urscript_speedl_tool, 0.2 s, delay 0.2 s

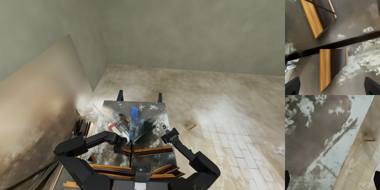R 251 1006 505, 2 81 59, 82 -35 45, 99. L -125 994 374, 43 90 -9, -25 3 -97, 77. Camera 1085, 1 71 70, 100 -2 0

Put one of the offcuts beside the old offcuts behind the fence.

speedl(in_tool([0.000, 0.000, 0.000, 0.00, 0.00, 0.00]), a=5) # right
rq_move(2) # right
speedl(in_tool([0.005, -0.001, -0.006, 0.00, 0.00, 0.00]), a=5) # left
rq_move(55) # left
